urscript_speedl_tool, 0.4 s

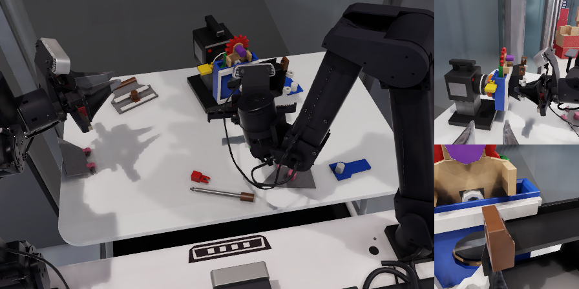R 56 596 651, -14 23 96, 99 3 14, 3. L -184 477 551, 82 1 58, 58 0 -82, 24. Camera 698, 0 76 65, 100 0 0

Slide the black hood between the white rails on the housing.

speedl(in_tool([-0.002, -0.026, -0.007, 0.00, 0.00, 0.00]), a=5) # right
rq_move(255) # right
speedl(in_tool([0.000, 0.000, 0.000, 0.00, 0.00, 0.00]), a=5) # left
rq_move(187) # left
